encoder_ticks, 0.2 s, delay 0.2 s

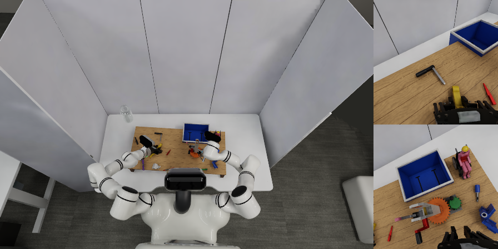R joints 46 101 -116 -105 -140 -103 270, 340 -120 207, 27 4 -96, -40 -91 -15, 22. L joints -31 -82 145 75 121 15 -183, 433 181 109, 53 -39 -76, -60 -80 0, 22. Camera -162 13 1510, 48 -2 -87, -1 -100 2
2566,3202,727,848,452,877,5118,22,1692,1114,3698,2898,3430,2220,-36,22

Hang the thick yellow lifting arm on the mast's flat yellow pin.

2566,3202,727,848,452,876,5118,21,1681,1108,3709,2884,3417,2213,-29,0
